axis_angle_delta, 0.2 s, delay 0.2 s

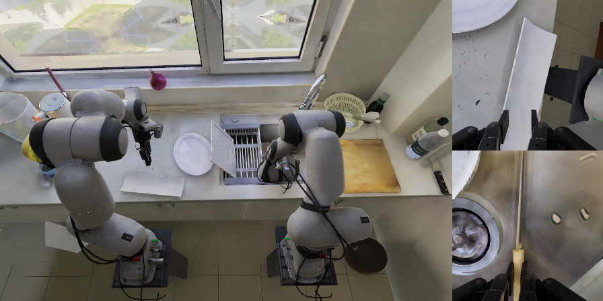R 400 -320 -194, -1 -1 -100, -71 -70 2, 13. L 367 344 122, -58 -6 -81, -80 -13 59, 32. Camera -168 -44 1180, 49 1 -87, -1 -100 -2

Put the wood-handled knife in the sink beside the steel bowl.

right position: 0.6 0.0 -0.7; rotation: 0.50 -0.86 -0.09 1.2; gripper: 0.3
left position: 0.7 -0.7 -3.4; rotation: -0.12 0.56 -0.82 14.4; gripper: 2.7
